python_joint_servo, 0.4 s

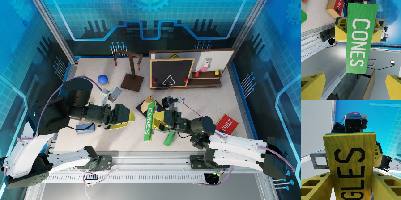R joints 63 53 27 57 -20 92, 88 -9 406, 5 87 48, 18 47 -87, 45. L joints -47 60 97 -72 37 -61, 61 75 437, -3 -89 -46, -14 -45 88, 74. Camera -158 -4 961, 50 0 -87, -1 -100 -1
right.servo_j([1.092, 0.926, 0.471, 0.992, -0.353, 1.604])
right.gripper.move(0.045)
left.servo_j([-0.826, 1.044, 1.695, -1.254, 0.638, -1.057])
left.gripper.move(0.074)

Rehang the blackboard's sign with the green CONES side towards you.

right.servo_j([1.088, 0.955, 0.494, 0.961, -0.358, 1.627])
right.gripper.move(0.035)
left.servo_j([-0.829, 1.043, 1.689, -1.247, 0.631, -1.063])
left.gripper.move(0.075)
